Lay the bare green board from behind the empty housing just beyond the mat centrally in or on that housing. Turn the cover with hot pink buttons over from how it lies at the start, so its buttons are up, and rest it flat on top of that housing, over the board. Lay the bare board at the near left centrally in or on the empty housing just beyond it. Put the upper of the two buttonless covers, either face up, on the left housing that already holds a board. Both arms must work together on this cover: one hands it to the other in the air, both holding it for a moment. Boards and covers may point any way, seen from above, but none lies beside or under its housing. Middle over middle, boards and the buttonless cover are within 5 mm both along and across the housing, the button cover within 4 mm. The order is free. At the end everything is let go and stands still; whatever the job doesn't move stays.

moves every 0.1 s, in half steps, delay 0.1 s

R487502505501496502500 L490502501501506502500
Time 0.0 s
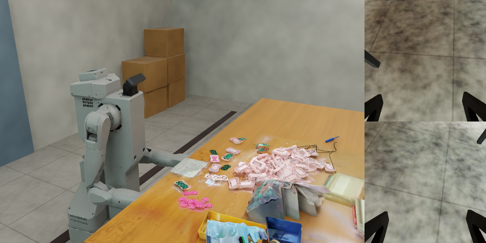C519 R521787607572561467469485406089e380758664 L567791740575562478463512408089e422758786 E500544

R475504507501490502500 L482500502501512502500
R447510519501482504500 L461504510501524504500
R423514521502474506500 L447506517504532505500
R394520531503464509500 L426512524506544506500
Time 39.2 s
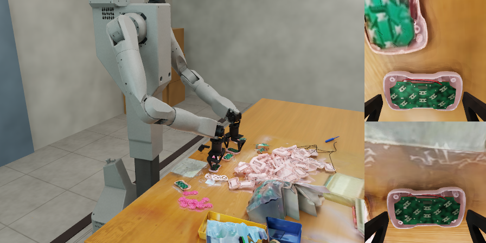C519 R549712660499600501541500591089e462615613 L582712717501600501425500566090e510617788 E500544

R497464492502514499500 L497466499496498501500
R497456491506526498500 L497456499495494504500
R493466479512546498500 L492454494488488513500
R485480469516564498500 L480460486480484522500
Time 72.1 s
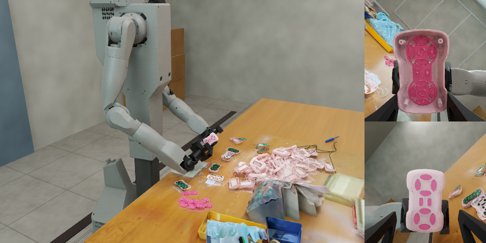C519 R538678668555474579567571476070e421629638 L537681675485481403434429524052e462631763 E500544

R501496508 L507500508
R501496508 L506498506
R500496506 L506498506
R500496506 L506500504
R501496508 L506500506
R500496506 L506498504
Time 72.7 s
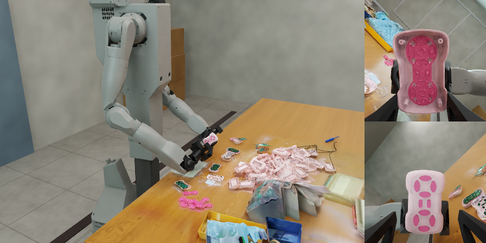C519 R538678668555474579567571476070e421629638 L537681675485481403434429524052e462631764 E500544

R501496504 L506498504
L505500507
L506498506
L506498504
R503496503 L506498506
R505494509499500503500 L506498504
R512490515498498505500 L506498504
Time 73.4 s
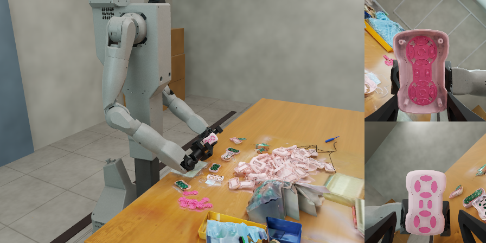C519 R539678669555475579566571476070e421629639 L537681675485481403434429524052e462631764 E500544

R513486519498496505500 L505500507
R510488516 L506500504
R508490510499498503500 L506498504
R506492504 L504498505
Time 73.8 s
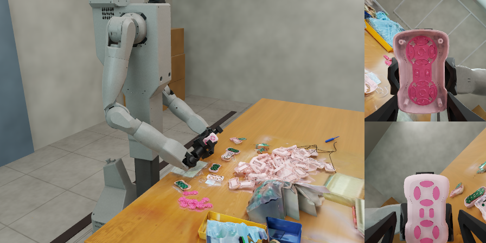C519 R541677672555478581564573476070e421629639 L537681675485481403434429524052e463631764 E500544

R505492502 L504498505
R502494499498498501495 L503500503
R502496499498498501495 L503500503
R502496499499500498490 L503498503
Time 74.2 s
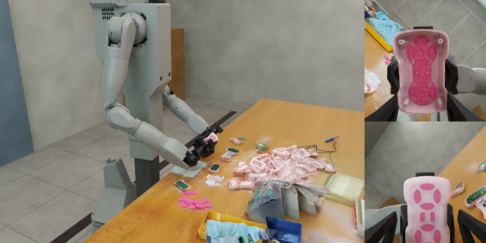C519 R541676673554479581564573477068e421629639 L537681675485481403434429524052e463631764 E500544

R501496497499500498490 L503498503
R501498497500500500490 L503500503
R501498496500500500490 L503500503
R501498497500500500490 L503498503
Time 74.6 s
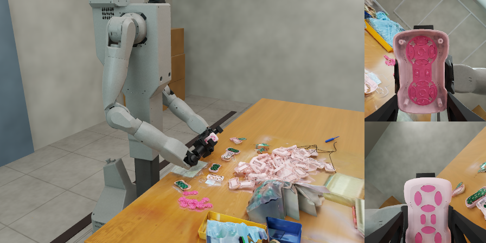C519 R542676673554479582564573477052e421629639 L537681675485481403434429524052e463631764 E500544

R499496498500500500490 L503498503
R499496498499500498490 L503500503
R499496496500500500490 L503498503
R499498496500500500495 L503498503
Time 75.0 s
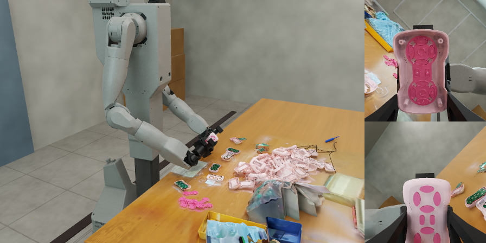C519 R542676673554479581564573477045e421629639 L537681675485481403434429524052e463631764 E500544

R499498498500500500495 L503500503
R499498498500500500495 L503500503
R499498496500500500505 L503500503
R499498496 L503500503
R499496496 L503498503
R499498498 L503498503
L503500503
L503500503
R499496498 L503500503
R499496498 L503498503
L503498503
L503500503
L503500503
L503500503
L503500503502500499521
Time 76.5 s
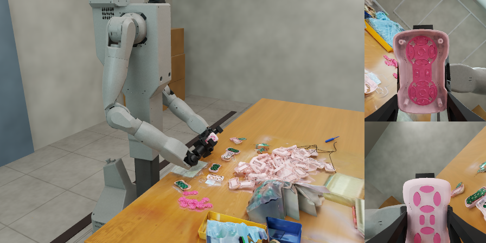C519 R542676673554479581564573477045e421629639 L537681675485481403434429524052e463631764 E500544

L503500503502500499521
L503498503502500499513
L503498503
hold
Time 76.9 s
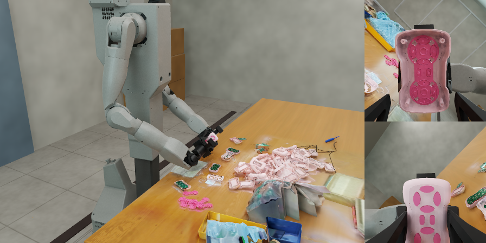C519 R542676673554479582564573477045e421629639 L537681675485481403434429524072e463631764 E500544

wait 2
R499498496 L505498513
R498496494 L509498524
R497500486496498499500 L517498549
R494504479491496499500 L522498567
